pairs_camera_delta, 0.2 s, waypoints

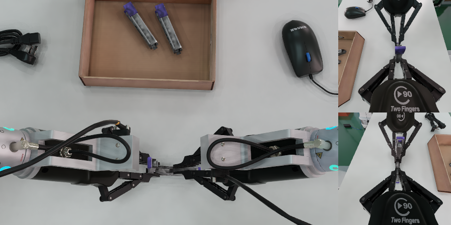R 19 97 802, -73 18 66, -1 -97 25, 7. L -28 98 809, 68 18 71, 0 97 -25, 16. Camera 847, -1 -25 -97

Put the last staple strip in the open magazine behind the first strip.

R: position x=-2 y=+0 z=+2 rotation rx=+0.2 ry=+0.2 rz=-0.1 grip=-5 | L: position x=+0 y=+0 z=+0 rotation rx=+0.0 ry=+0.1 rz=-0.1 grip=-16
